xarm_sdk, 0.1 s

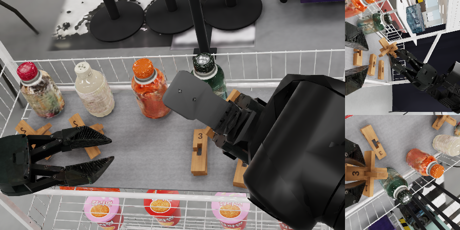R 580 -115 119, 64 29 -71, 73 -52 44, 24. L 500 74 142, 33 -92 -20, -94 -30 -15, 27. Camera 151 -202 733, 56 24 -79, 14 -97 -19
right.set_servo_cartesian([580.0, -114.7, 118.8, 147.9, -33.3, 73.4])
right.set_gripper_position(217)
left.set_servo_cartesian([499.7, 73.6, 142.4, -143.9, -75.4, -107.3])
left.set_gripper_position(242)

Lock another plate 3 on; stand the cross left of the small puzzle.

right.set_servo_cartesian([604.8, -140.1, 114.5, 145.9, -24.9, 78.4])
right.set_gripper_position(0)
left.set_servo_cartesian([500.4, 79.6, 147.0, -142.6, -75.6, -108.3])
left.set_gripper_position(255)
